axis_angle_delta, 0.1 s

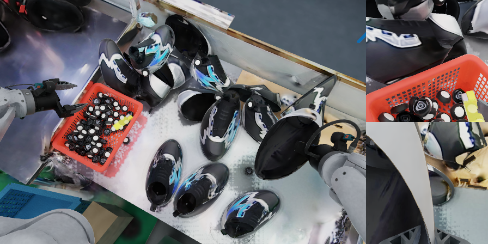R 467 -212 285, 47 13 -87, 5 -99 -12, 7. L 342 508 174, 69 -39 -61, -47 -88 3, 83. Camera 152 15 992, 31 16 -94, 45 -89 0

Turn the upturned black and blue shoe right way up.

right position: 0.0 0.1 0.0; rotation: 0.59 0.78 -0.22 0.1; gripper: 0.1
left position: 0.1 -0.1 0.0
